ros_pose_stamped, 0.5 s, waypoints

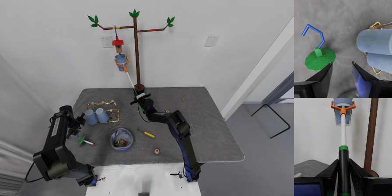R 531 37 247, 85 50 15, 51 -86 1, 20. L 289 418 146, 28 8 -96, 88 -41 23, 38. Camera -125 -22 880, 68 -3 -73, -4 -100 1
right_pose: {position: {x: 0.5307, y: 0.0373, z: 0.2469}, orientation: {x: -0.627, y: -0.175, z: -0.734, w: 0.194}}
right_gripper: {position: 0.0199}
left_pose: {position: {x: 0.2885, y: 0.4178, z: 0.1461}, orientation: {x: 0.827, y: 0.543, z: 0.140, w: 0.047}}
left_gripper: {position: 0.0381}

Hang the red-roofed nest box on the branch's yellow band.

right_pose: {position: {x: 0.4654, y: -0.0162, z: 0.1846}, orientation: {x: -0.665, y: -0.234, z: -0.670, w: 0.232}}
right_gripper: {position: 0.0000}
left_pose: {position: {x: 0.2451, y: 0.4444, z: 0.1122}, orientation: {x: 0.794, y: 0.608, z: 0.002, w: -0.008}}
left_gripper: {position: 0.0397}
